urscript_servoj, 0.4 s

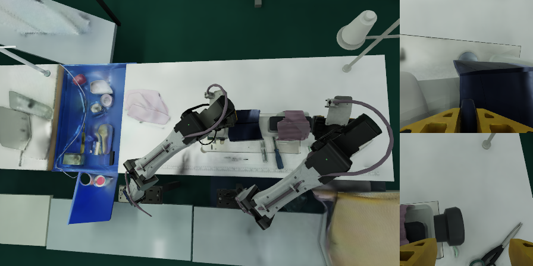R joints -49 97 123 -79 -14 -41, 286 -496 361, 57 -27 -78, -13 -96 24, 50. L joints -52 125 134 -68 1 -61, 324 -185 237, 31 -41 -86, 8 -89 45, 9. Camera 137 -209 1151, 13 15 -98, 3 -99 -14
servoj([-0.8529, 1.6968, 2.1415, -1.3821, -0.2449, -0.7121]) # right
rq_move(120) # right
servoj([-0.9066, 2.1764, 2.3324, -1.1922, 0.0208, -1.0621]) # left
rq_move(230) # left

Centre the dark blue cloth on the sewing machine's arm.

rq_move(119) # right
servoj([-0.9078, 2.1931, 2.3482, -1.1976, 0.0284, -1.0683]) # left
rq_move(255) # left
